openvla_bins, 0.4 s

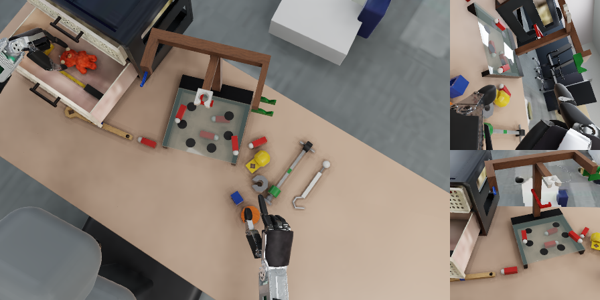R 67 127 948, -27 -87 41, 36 -48 -80, 68, tips 22 -2 163, 10 80 151, -2 34 79, -16 33 80, -26 24 71. L -439 -256 1124, 49 15 86, -10 -97 23, 54, tips -23 7 164, -11 72 149, 2 34 81, 17 32 80, 27 23 72. Camera 1097, 1 -23 -97

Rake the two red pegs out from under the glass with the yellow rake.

128 128 128 128 128 128 179 128 128 128 128 128 128 128 128 128 128 128 128 128 128 128 158 152 97 114 117 123 146 128 128 128 128 128 128 128 128 128 128 128 128 128 128 128
